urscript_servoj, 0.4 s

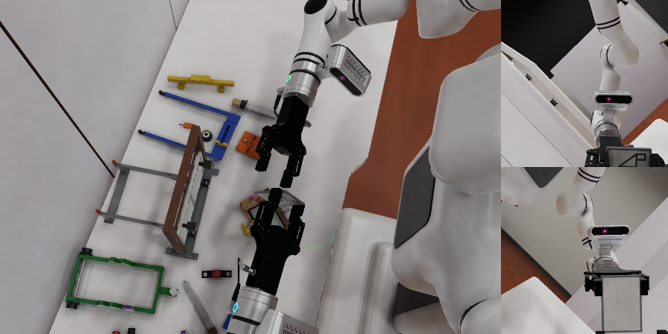R joints 24 105 71 39 -44 90 -170, 271 -28 208, 1 100 0, 71 -1 71, 54. L joints -12 -94 -66 -65 -140 81 -19, 239 32 238, -1 -100 0, -70 1 -71, 47. Camera 227 260 949, 11 -36 -93, -96 -29 0
servoj([0.4104, 1.8252, 1.2318, 0.6761, -0.7720, 1.5792, -2.9725]) # right
rq_move(32) # right
servoj([-0.2104, -1.6471, -1.1433, -1.1323, -2.4432, 1.4201, -0.3246]) # left
rq_move(62) # left

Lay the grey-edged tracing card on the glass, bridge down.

servoj([0.3830, 1.8573, 1.2157, 0.7610, -0.7848, 1.5084, -2.9450]) # right
rq_move(30) # right
servoj([-0.2112, -1.6477, -1.1432, -1.1313, -2.4441, 1.4211, -0.3242]) # left
rq_move(244) # left
